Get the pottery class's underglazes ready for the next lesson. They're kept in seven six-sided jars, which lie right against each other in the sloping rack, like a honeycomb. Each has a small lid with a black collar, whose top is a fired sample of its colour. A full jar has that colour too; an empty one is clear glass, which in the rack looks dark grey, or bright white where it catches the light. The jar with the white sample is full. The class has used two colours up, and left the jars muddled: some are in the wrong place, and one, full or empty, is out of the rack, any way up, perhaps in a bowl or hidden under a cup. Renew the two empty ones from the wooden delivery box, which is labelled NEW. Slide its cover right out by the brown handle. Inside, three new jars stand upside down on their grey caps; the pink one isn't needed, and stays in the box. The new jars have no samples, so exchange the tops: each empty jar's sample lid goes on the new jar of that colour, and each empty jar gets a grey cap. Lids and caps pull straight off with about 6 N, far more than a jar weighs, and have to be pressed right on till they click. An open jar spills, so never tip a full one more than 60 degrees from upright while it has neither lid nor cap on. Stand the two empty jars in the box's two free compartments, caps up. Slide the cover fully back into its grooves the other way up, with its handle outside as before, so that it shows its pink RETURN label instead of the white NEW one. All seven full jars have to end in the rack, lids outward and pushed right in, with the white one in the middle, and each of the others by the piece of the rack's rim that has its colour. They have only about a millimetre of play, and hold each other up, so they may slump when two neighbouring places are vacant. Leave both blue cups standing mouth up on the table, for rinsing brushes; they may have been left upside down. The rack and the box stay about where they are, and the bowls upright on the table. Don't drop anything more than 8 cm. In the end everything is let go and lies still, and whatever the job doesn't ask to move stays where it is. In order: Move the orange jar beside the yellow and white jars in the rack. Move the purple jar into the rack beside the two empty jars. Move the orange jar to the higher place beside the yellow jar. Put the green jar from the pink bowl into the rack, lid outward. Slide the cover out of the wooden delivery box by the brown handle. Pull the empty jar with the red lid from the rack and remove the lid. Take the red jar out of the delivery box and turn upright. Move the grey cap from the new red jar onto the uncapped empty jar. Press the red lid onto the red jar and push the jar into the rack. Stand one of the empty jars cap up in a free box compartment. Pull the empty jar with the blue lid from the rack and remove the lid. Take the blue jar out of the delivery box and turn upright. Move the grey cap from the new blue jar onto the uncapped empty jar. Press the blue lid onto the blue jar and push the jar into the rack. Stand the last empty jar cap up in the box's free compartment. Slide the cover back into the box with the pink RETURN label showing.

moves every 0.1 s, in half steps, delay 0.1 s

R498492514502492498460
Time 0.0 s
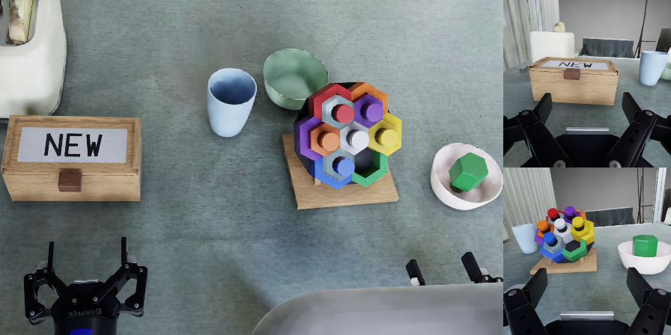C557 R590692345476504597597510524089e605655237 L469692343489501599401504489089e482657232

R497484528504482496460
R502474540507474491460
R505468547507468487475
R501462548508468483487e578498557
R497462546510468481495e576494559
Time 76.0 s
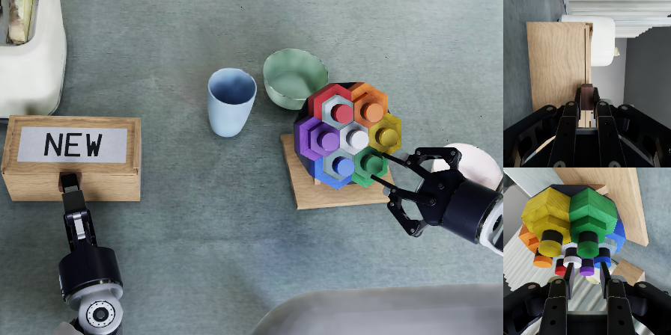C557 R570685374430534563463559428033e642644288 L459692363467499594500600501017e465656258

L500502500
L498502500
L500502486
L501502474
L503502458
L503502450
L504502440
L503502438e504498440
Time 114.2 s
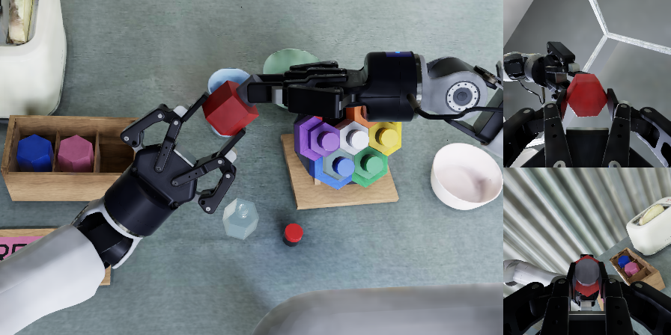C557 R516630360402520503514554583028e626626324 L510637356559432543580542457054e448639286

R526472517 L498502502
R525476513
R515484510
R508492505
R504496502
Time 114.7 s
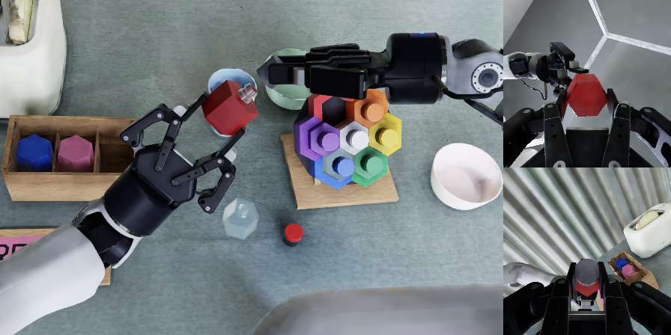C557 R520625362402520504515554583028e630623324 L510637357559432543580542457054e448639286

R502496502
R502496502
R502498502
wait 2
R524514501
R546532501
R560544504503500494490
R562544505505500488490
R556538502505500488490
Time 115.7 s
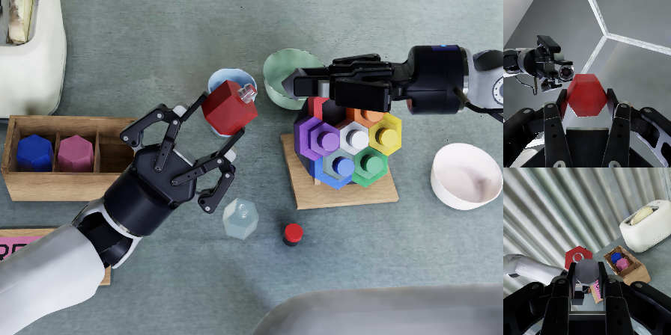C557 R529631362402522504515552584028e635623321 L510637357559432543580542457054e448639286

R540550498512498481490
R528566497517496470490
R513572495518496468490
R498572496517496470490
R493548493510496481490
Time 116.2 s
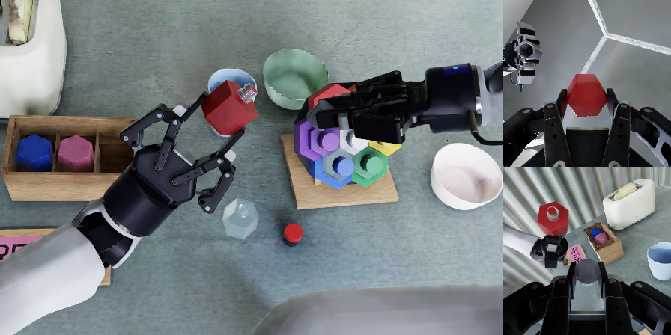C557 R538646363410542507523535591028e639621319 L510637357559432543580542457054e448639286

R485546492508496483490
R479562494513496477490e471524505
R475562489510496479490e467526505
R471560491508498483490
R469566491508496481490
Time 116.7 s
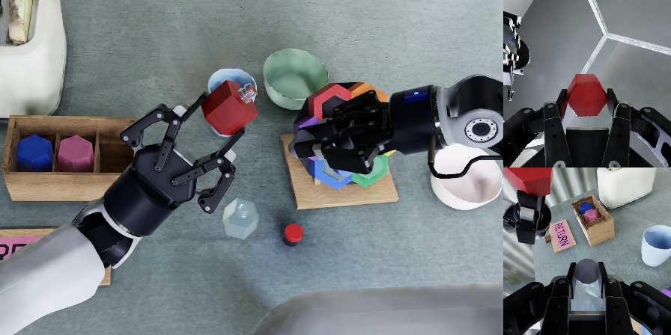C557 R534659362419558510526521594028e633625321 L510637357559432543580542457054e448639286

R465570488508494481490
R477544491505496487490
R475544493505498488490
R470558495510498485490
R465564488508496483490
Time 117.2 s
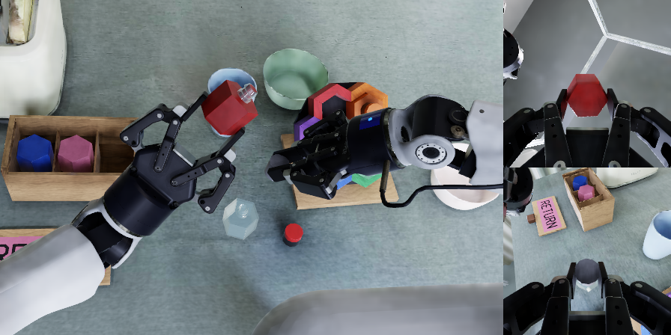C557 R528674361428568513527509596028e625629323 L510637357559432543580542457054e448639286

R475546489503496488490
R479538494503496490490
R482536496505498490490
R481532494505498492490
R485528494503498494490
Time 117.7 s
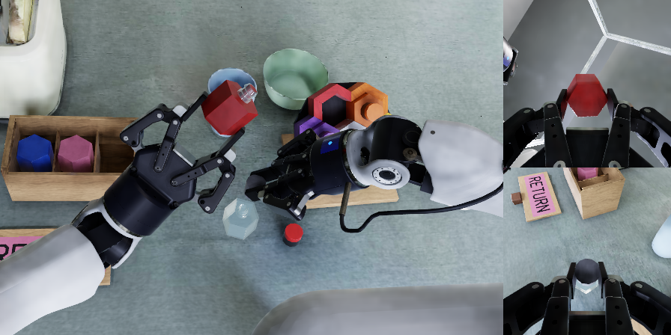C557 R523685360435575515525502597028e617632324 L510637357559432543580542457054e448639286

R488524495500498496490
R490518495500498496490
R495514493
R496512496e493512491
R498514496e495514491
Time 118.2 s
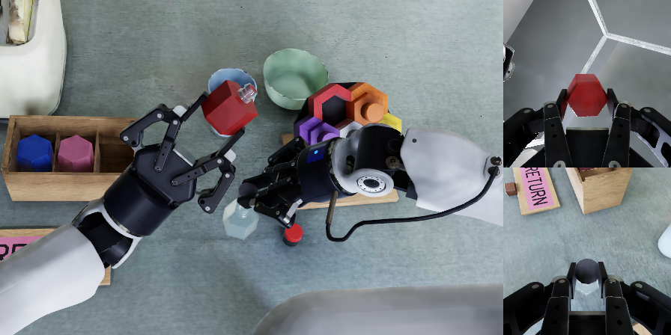C557 R521689360438577516524500597028e613633324 L510637357559432543580542457054e448639286

R496514496
R496512498
R496512496
R497508494
R497504494
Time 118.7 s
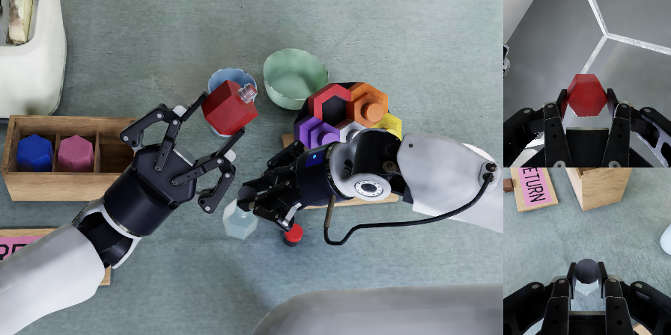C557 R521692360438577516524500597028e612635323 L510637357559432543580542457054e448639286

R496502496
R496502496
R496502496
R498502498
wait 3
R500506500
R500510500
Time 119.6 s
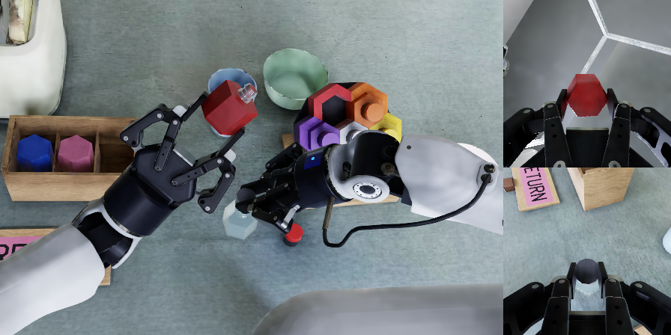C557 R520692360438577516524500597028e612635322 L510637357559432543580542457054e448639286

R500512500
R500512500
R500514500
R500516500
R500516500
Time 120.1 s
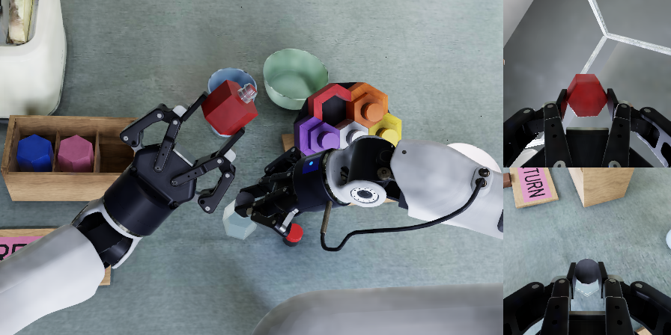C557 R521695360438577516524500597028e611636322 L510637357559432543580542457054e448639286

R500514500
R500514500
R500514498
R502510498
R500508500
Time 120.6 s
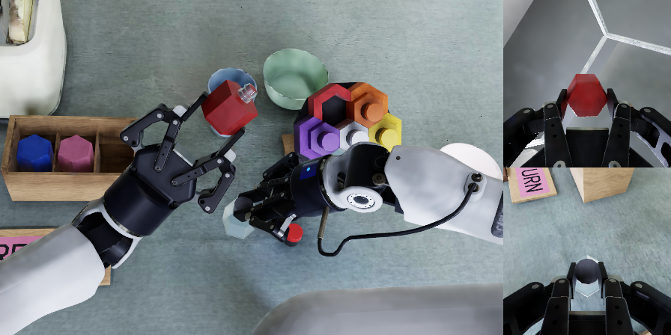C557 R520698360438577516524500597028e610637321 L510637357559432543580542457054e448639286

R500510500
R502512498
R506510499
R506510499
R506508499
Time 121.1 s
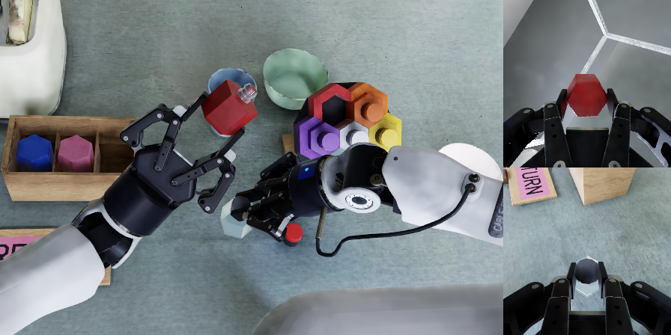C557 R519699360436576516524500597028e609637321 L510637357559432543580542457054e448639286

R508504497
R508504497
R506506499
R506506501
R506506501
R506504501
R506504501
R506506501
R506506501
R506504501500500498514
R506504501500500498514
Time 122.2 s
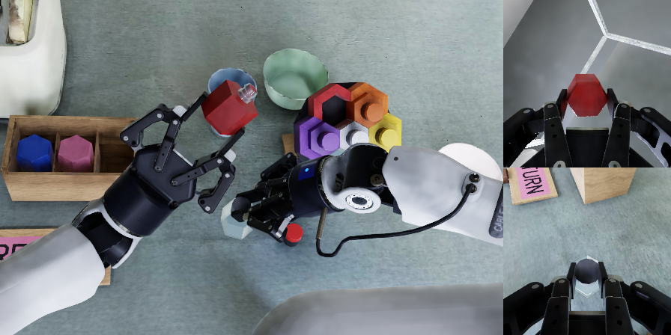C557 R520699360437576515524500597028e609637321 L510637357559432543580542457054e448639286

R506504501500502498512
hold
hold
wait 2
R500474502
R500450502
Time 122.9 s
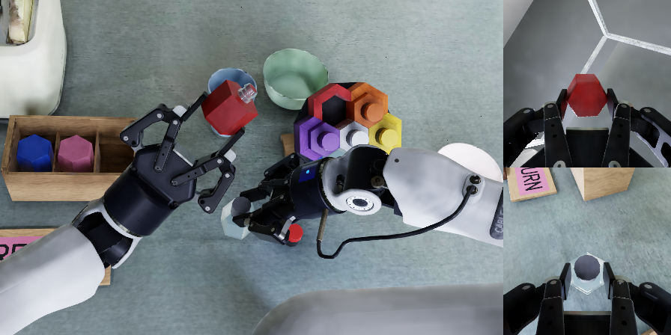C557 R521698359438577516524500597040e611637321 L510637357559432543580542457054e448639286

R512442501502508502500
R526448497500518502500
R549484489498524500500
R562512485500526500500
R564526483498524500500
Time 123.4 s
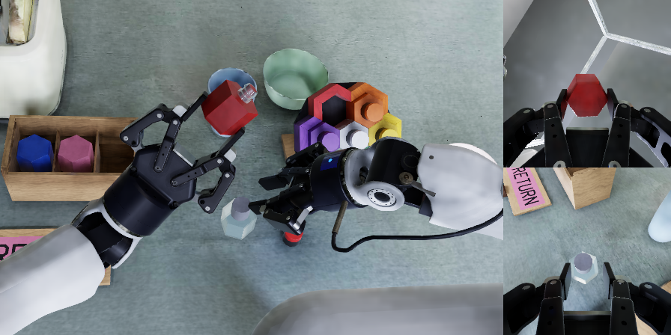C557 R529690358441576526540499592040e620636318 L510637357559432543580542457054e448639286

R548530485498520500500
R535532490500516500500
R527530491500514500500
R523524492498512500500
R517518492498508500500
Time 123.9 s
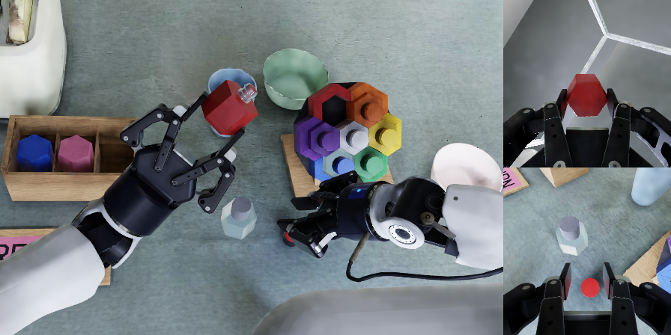C557 R538696356445577534552499586040e627639312 L510637357559432543580542457054e448639286

R513512495e504512482
R506512499500504500500e500512486
R502514498
R496512498
R496512496
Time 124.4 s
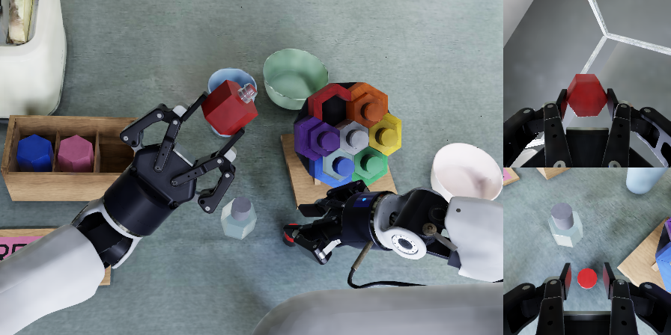C557 R541699356447577536555499583040e627641309 L510637357559432543580542457054e448639286

R496512496
R496512496500502500500
R496512496
R496508496
R498502498
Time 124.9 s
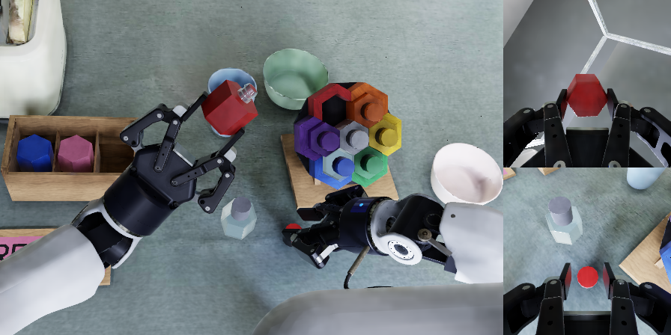C557 R541702356447577537556499583040e627642308 L510637357559432543580542457054e448639286

R496500498
R496500498
R496500498
R496500498
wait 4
R504512498
R506520499498500500500
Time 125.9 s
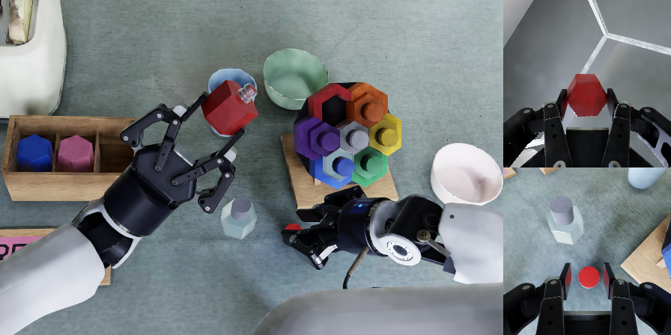C557 R540702356447577536556499583040e626643308 L510637357559432543580542457054e448639286

R506518499
R502514500
R500516500
R500514498
R500510498
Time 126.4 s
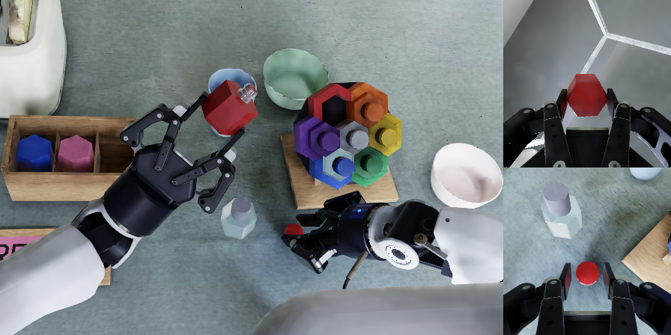C557 R541706356447577536556500583040e626643307 L510637357559432543580542457054e448639286

R502510500
R502512500
R500512500
R500510498
R500504500500500500460
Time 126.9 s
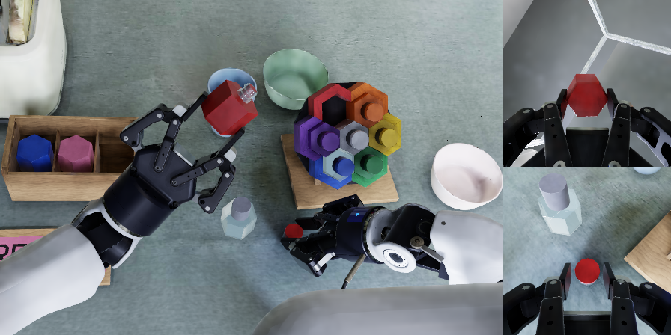C557 R541709356447577536556500583040e625644307 L510637357559432543580542457054e448639286

R500502500500500500460
R500500500500500500473
R502500500500500500474
R502500500500500500474
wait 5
R500480500
R500458500
R497428506493502513490
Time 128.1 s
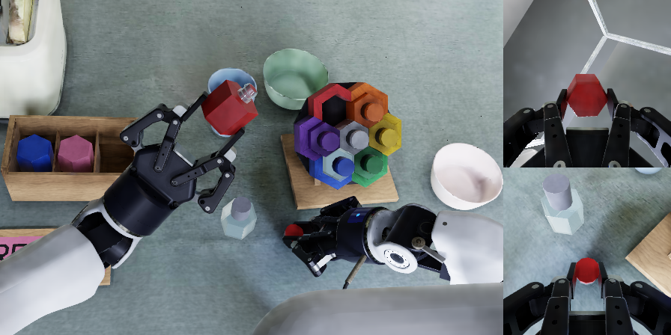C557 R541707355447577535556501583028e626643307 L510637357559432543580542457054e448639286

R497412510487504523490
R496398518487502529490
R492390517485500531490
R492384521487498531490
R488384519488496533490e516486504
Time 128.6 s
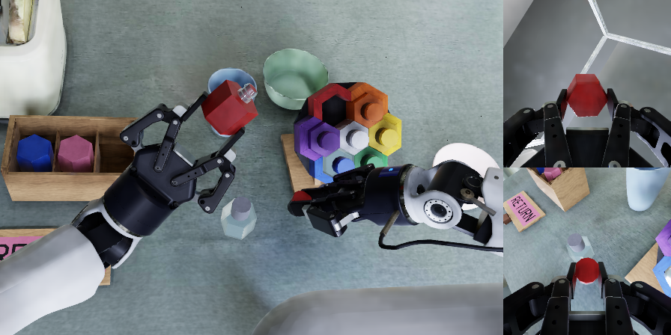C557 R539683357431567525553525581028e633638309 L510637357559432543580542457054e448639286

R488384521490494533490e510490503
R486386519492494533490
R484386520494492534490
R482386518496490536490
R480388520498490534490
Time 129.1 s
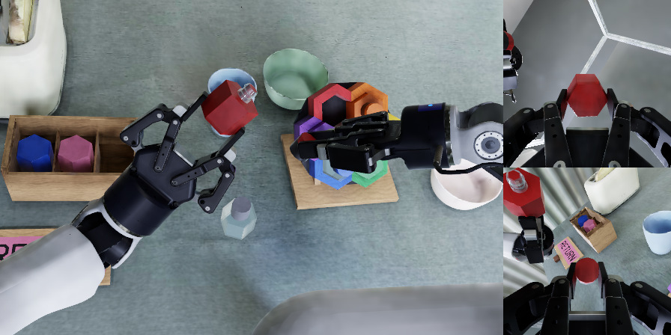C557 R535653360412545514536546581028e634634311 L510637357559432543580542457054e448639286

R474388517498488534490
R464390514501488530490
R458392514501490524490
R457430503502494514490
R464470498e468508513
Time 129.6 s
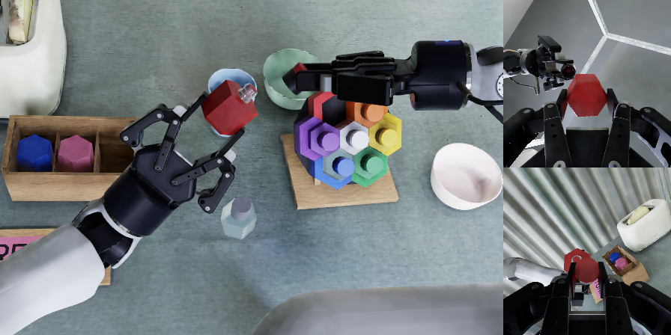C557 R528627364402521505516554583028e629632318 L510637357559432543580542457054e448639286

R471492493
R475492493
R481494494
R485500494
R488504495
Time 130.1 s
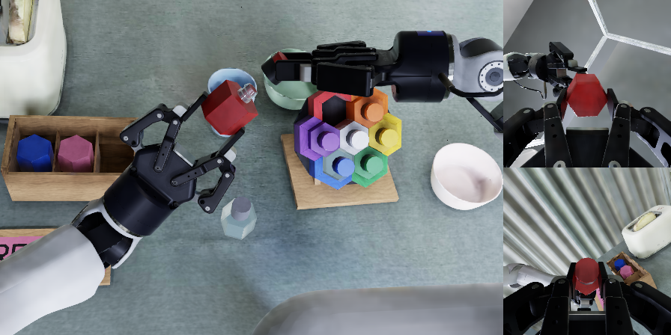C557 R522625363402520505515553583028e624633320 L510637357559432543580542457054e448639286

R488506495
R490508495
R490508495
R490506495
R492504497
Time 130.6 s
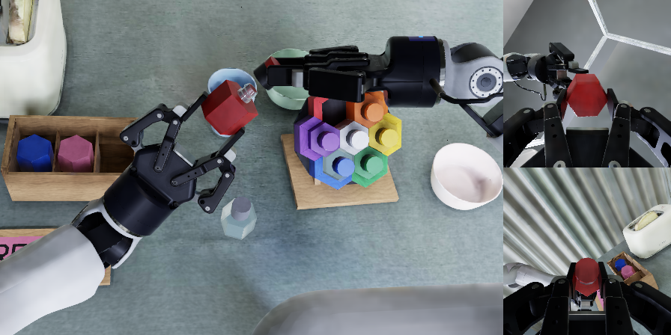C557 R520626362402520505515553583028e623634319 L510637357559432543580542457054e448639286

R496502498
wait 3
R496502498498500498490
R494504495
R490506495
R488510495
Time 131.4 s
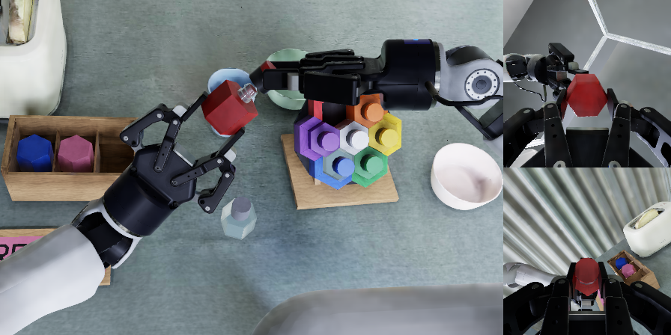C557 R519627361402520505516554583028e622634319 L510637357559432543580542457054e448639286

R488514495
R488514495
R488512495
R488510495
R488510495
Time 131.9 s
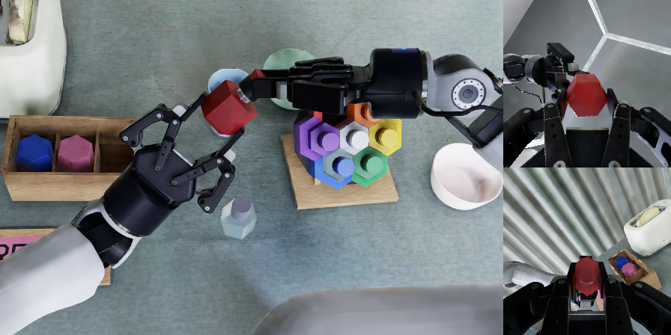C557 R516630360402521505516554583028e621635319 L510637357559432543580542457054e448639286

R489510493
R493508493
R491508493
R489510491 L504498500
R491510491 L504498500
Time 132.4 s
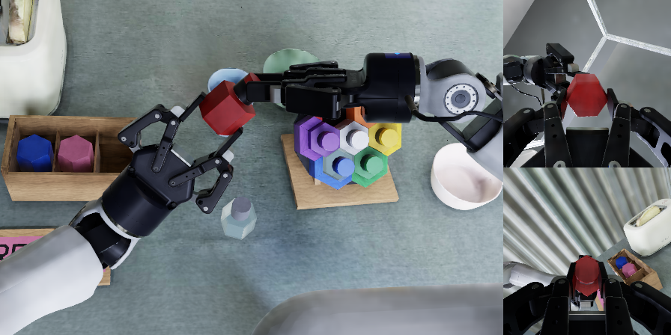C557 R515631360402520506516554583028e620636318 L509638357559432544580542457054e448639286

R493506493 L504498500
R495506493 L506496499
R499502494 L506496499
R502498496 L506496499
R500498496 L506496499
R500500496 L506496501
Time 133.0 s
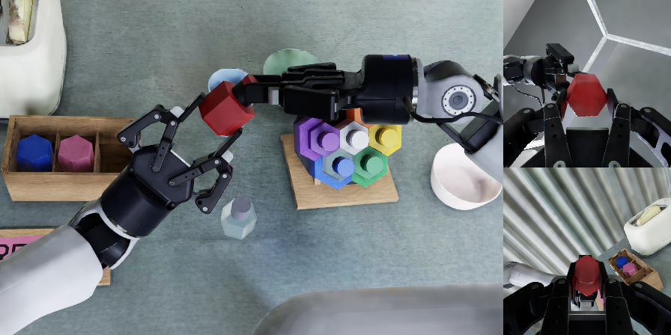C557 R515631360402520506516554583028e620636318 L509638357559432544580542458054e448639286

R498500496 L504496500
R498500496 L504496500
R498500496 L504496500
R498500496 L504496500
R498500496 L504496500
R498500496 L504498500
R498500496 L504498500502502498516
R498500496 L504496500502502498516
L504496500500500500514
hold
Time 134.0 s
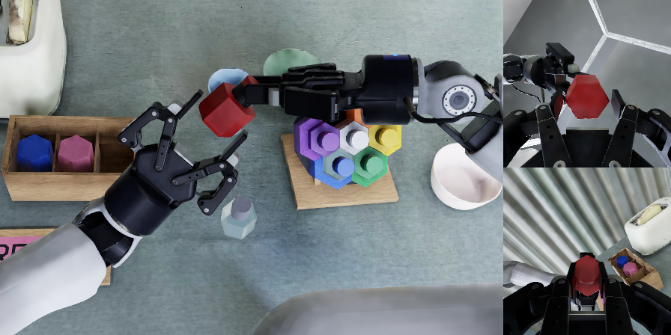C557 R515631359402521505516554583028e620636318 L510637357559431543580542457067e448639286

hold
hold
hold
L483518490
L468534480
R515512508507502495490 L462544478496500502473
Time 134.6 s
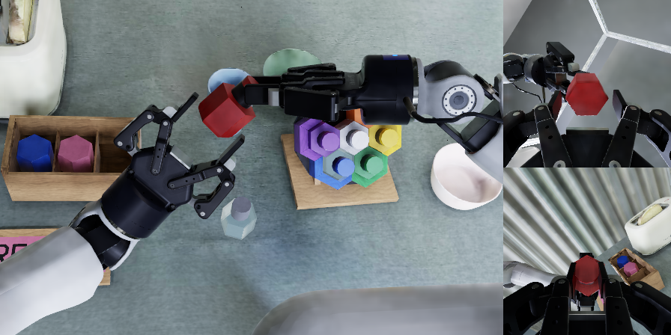C557 R515631359402521505516554583028e620636318 L508639355559431542580542458068e448639285

R533524514515504492490 L464542478496500504473
R552534520524506486490 L472538483485498512481
R560538521528508483490 L481536488474498519500e458484457
R541524514517506490490 L489518491483498512500e471490469
R539522510517506490490 L492516495483498512500
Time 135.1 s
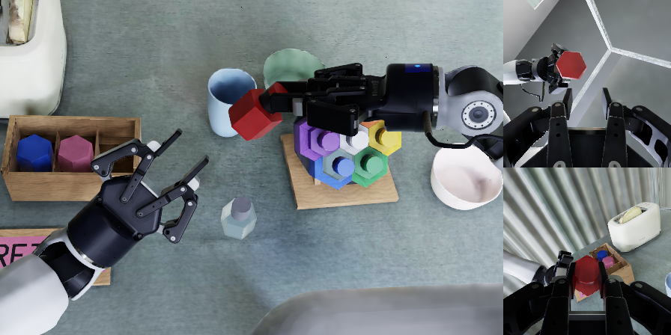C557 R524637363405528513523538590028e627635316 L501648351564442550577544453041e442638279

R551528516528508485490 L498522498474498519500
R562534519532510481490 L500526496469498523500
R561534515530510483490 L504524496471498523500
R559532514530508483490 L508524499471500523500
R557532514530508481490 L510522503469500523500
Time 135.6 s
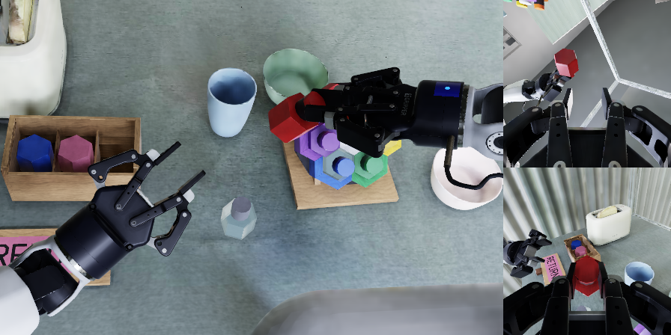C557 R536644366411535528533510594028e636633311 L502655351571468563570545445041e434631274

R555532516532510481490 L512520503471498523500
R553532516532510483490 L514518503471498523500
R549534515530508483490 L518520504471498523500
R546534517530510483490 L517518508471498523500e490482501
R544536521530510483490e511510473 L519518508469500523500e493486505
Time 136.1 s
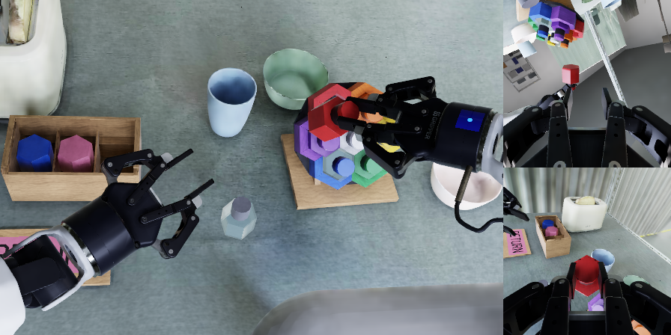C557 R549652371419537546540477589028e644633304 L505662353572502569562542434041e429623274

R540538520530508481490 L519516508472498521500
R533540528530510483490 L519516508474498521500
R527544531530510483490 L521516506471500523500
R513546532522508486490 L525516509471500523500
R503544532515504492490 L529516509472500521500
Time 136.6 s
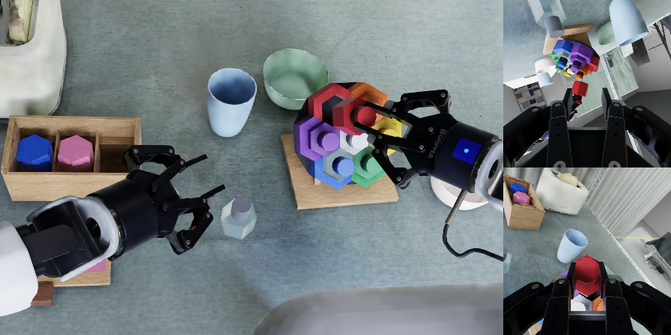C557 R557661378429534562540448575028e644635300 L509668355566537565555535424041e428620278

R497536530508502497490 L529518509472500521500
R497528528 L527516509472500521500
R498514516 L527518509474500521500
R499504506 L527520511474500521500
L527522511471498523500
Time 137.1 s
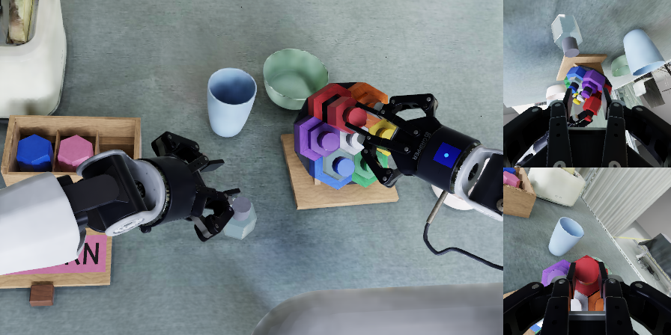C557 R557668383431533565540443572028e640638302 L514675357554566553551524417041e434620290

L527522511471498523500
L527524509472500521500e553510552
L523526509472500521500e557510550
L523528509472500521500
L521528508474500521500
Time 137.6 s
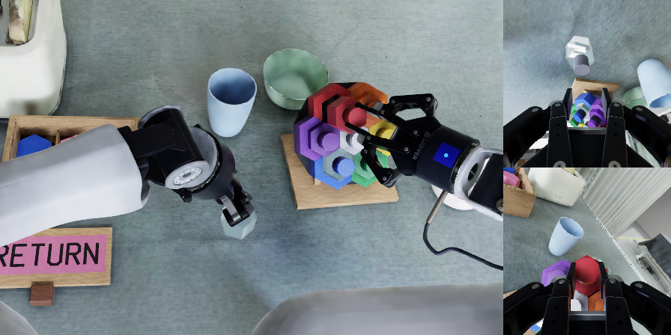C557 R557669383431533565540443571028e640638302 L518683359537587532549511414041e446621302

L515516506484500514500
L512514503487500511500
L504520500485500512500
L506520501487500511500
L506514499489500507500e524486523
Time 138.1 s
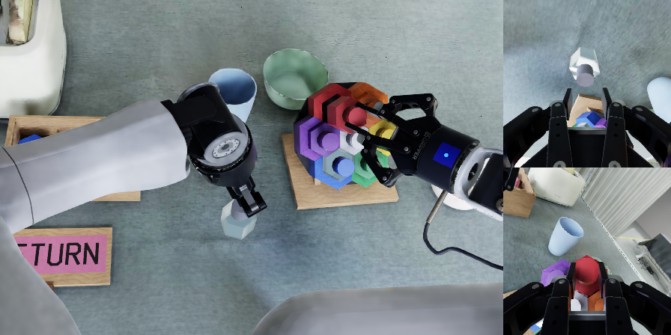C557 R557669383431533565540443571028e640638302 L520688360525595518549504413041e456621310

L506510499494502503500e514486516
L502506504
L502510500500500502500
L502512498
L502512496
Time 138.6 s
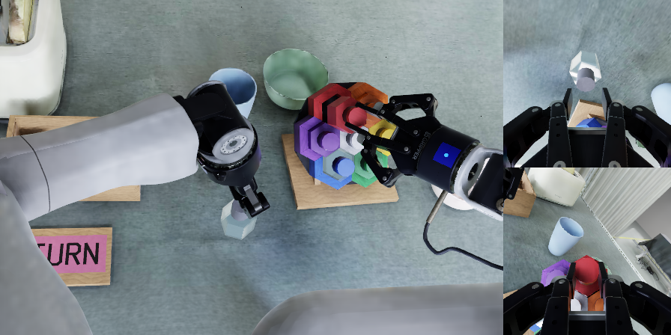C557 R557669383431533565540443571028e640638302 L521691360522596515550502413041e459620313

L502510498498502502500
L502506498
hold
hold
hold
